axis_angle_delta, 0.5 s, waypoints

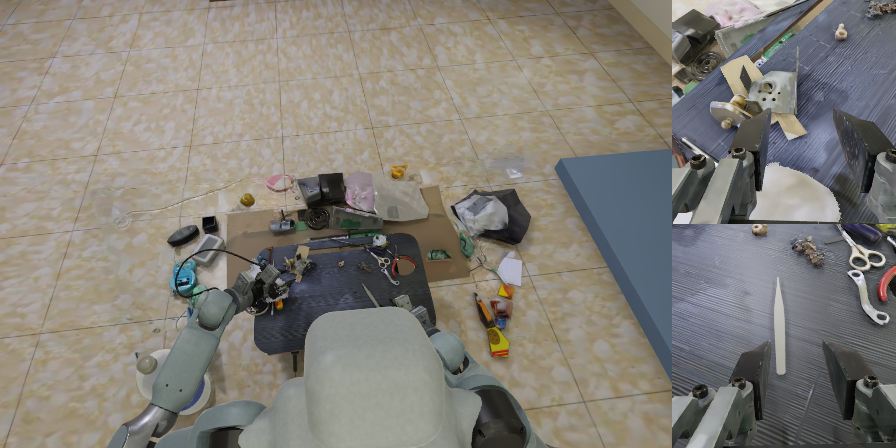R 389 -137 54, 72 31 -62, 39 -92 0, 36. L 500 160 92, 56 -59 -59, -76 -64 -8, 41. Camera -86 37 1217, 56 -3 -83, -9 -100 -3

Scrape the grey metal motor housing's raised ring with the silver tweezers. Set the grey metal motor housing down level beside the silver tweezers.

right position: -0.3 0.9 -0.5; rotation: -0.27 0.65 0.71 2.1; gripper: 3.5
left position: 0.7 -0.7 -0.3; rotation: 0.26 0.32 -0.91 4.1; gripper: 4.0
